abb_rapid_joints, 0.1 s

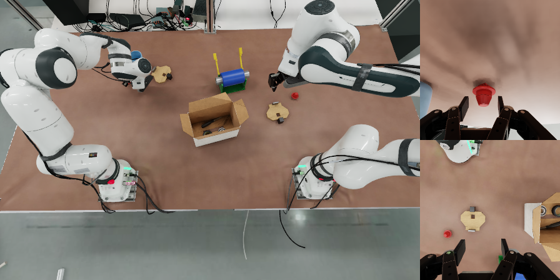R joints 61 -30 -21 -137 -11 105 -146, 311 -294 329, -5 -6 -100, -23 97 -4, 65. L joints 3 28 -15 -125 82 132 40, 575 532 36, 32 59 -74, -88 48 1, 55. Camera -151 9 1051, 30 1 -95, -1 -100 -1
T_ROB_R: MoveAbsJ [60.8,-29.7,-20.6,-137.0,-10.9,104.8,-145.9], vmax, fine, tool0;
T_ROB_R: g_MoveTo 65.1;
T_ROB_L: MoveAbsJ [2.8,28.0,-15.4,-125.0,81.9,132.2,39.9], vmax, fine, tool0;
T_ROB_L: g_MoveTo 54.9;

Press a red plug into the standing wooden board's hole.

T_ROB_R: g_MoveTo 65.0;
T_ROB_L: MoveAbsJ [3.0,28.6,-15.1,-124.6,82.6,132.5,39.7], vmax, fine, tool0;
T_ROB_L: g_MoveTo 55.3;
